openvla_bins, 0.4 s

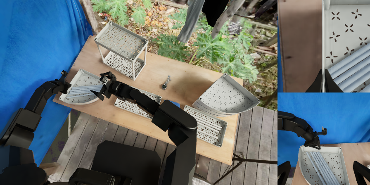R -219 -50 824, -89 -29 35, 40 -87 30, 98. L -468 -49 1056, 23 -13 96, 89 42 -16, 3. Camera 1026, -1 -34 -94

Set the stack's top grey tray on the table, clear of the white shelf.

128 128 127 129 127 128 254 128 132 137 128 128 128 1
